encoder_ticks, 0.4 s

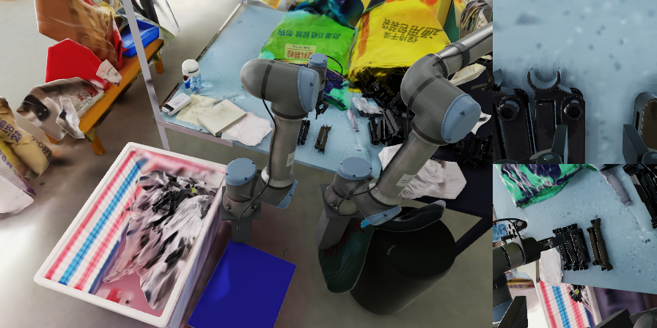R joints -156 -101 -63 -138 128 -41, 206 -592 1213, 38 64 -66, -44 -51 -74, 88. L joints -114 -101 -115 -51 87 -6, 405 -131 850, 2 -7 -100, -31 -95 6, 38. Camera -750 211 1968, 62 -2 -79, -3 -100 0
278,894,1329,477,3508,1586,88,755,901,740,1463,3038,1975,38

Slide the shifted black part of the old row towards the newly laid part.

278,894,1329,477,3508,1586,88,753,891,754,1446,3053,1980,38
